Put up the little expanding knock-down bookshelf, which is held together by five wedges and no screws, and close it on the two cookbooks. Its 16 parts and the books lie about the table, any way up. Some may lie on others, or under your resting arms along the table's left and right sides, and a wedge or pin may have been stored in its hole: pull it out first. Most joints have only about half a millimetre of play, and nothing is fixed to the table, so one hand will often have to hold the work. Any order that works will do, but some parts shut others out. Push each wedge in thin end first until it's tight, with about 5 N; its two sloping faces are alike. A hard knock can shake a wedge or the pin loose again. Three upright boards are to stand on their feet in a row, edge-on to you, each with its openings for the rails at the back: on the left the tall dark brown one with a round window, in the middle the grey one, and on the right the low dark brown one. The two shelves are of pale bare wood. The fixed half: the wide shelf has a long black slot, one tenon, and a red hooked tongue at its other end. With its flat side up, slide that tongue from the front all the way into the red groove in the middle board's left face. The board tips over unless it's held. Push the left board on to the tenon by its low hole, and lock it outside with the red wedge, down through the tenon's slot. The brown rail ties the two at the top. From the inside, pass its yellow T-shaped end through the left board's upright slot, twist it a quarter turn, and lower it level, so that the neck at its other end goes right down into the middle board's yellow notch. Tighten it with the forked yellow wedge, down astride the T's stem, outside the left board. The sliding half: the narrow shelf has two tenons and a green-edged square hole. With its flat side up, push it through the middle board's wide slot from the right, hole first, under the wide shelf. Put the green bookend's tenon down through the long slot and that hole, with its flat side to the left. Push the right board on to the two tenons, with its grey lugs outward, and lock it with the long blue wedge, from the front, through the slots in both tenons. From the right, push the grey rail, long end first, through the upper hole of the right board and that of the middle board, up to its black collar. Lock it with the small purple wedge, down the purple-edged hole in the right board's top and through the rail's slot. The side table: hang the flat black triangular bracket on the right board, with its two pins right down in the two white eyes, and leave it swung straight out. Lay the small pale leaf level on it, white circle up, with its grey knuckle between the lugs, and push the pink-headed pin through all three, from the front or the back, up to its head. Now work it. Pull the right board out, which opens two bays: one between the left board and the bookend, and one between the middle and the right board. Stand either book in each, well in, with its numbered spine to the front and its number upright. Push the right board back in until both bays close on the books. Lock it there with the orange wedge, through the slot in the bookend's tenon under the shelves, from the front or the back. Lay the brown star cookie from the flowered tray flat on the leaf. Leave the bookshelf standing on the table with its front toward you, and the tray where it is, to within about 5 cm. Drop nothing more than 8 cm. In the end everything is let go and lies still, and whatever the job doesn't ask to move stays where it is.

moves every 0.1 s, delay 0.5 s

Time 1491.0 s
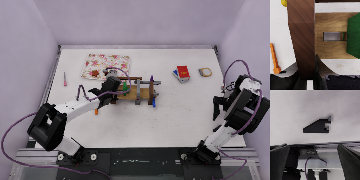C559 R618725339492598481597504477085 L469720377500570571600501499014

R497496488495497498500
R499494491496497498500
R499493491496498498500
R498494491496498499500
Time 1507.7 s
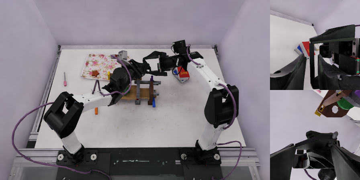C559 R515678394420555524510552415062 L515676398551495586558428461023

R501503501
R500503501
hold
hold
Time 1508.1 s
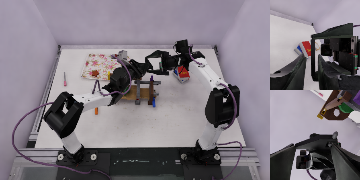C559 R517679396422556526508552415062 L515676398552495585558428461023

hold
hold
hold
hold
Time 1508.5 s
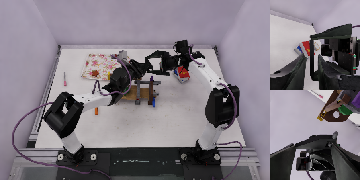C559 R517680396423557527508551415062 L515676398552495585558428461023

hold
hold
hold
L500499499501500500477
